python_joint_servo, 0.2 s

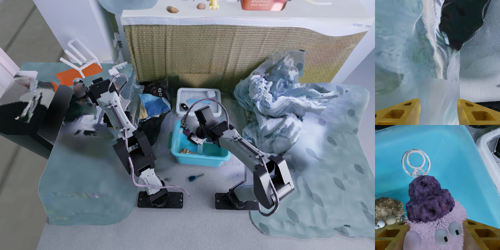R joints 33 76 52 -32 -7 -29, 273 32 144, 40 42 -82, 86 -47 18, 38. L joints 33 98 100 -92 1 39, 254 332 219, 1 0 -100, -10 -100 0, 32. Camera -188 47 994, 51 1 -86, 2 -100 0
right.servo_j([0.571, 1.322, 0.912, -0.565, -0.129, -0.513])
right.gripper.move(0.038)
left.servo_j([0.572, 1.709, 1.752, -1.608, 0.014, 0.673])
left.gripper.move(0.032)

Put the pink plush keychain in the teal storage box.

right.servo_j([0.576, 1.308, 0.870, -0.551, -0.139, -0.492])
right.gripper.move(0.034)
left.gripper.move(0.033)
